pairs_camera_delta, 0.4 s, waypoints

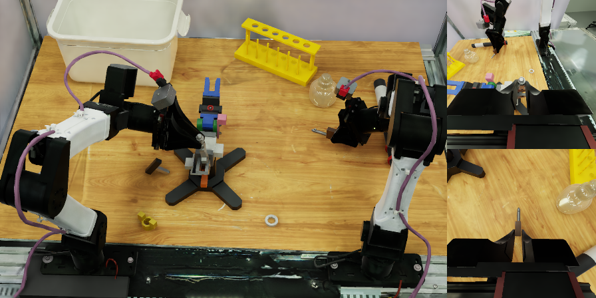R 277 -35 1522, -74 4 67, 47 -68 56, 12. L -58 -22 1322, 98 17 2, -12 76 -64, 16. Camera 1199, 0 -64 -77

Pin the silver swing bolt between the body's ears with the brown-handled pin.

R: position x=-61 y=+23 z=-48 rotation rx=-0.1 ry=-4.9 rz=-3.1 grip=-12 | L: position x=-1 y=+2 z=+3 rotation rx=-0.2 ry=-0.3 rz=-0.3 grip=-16
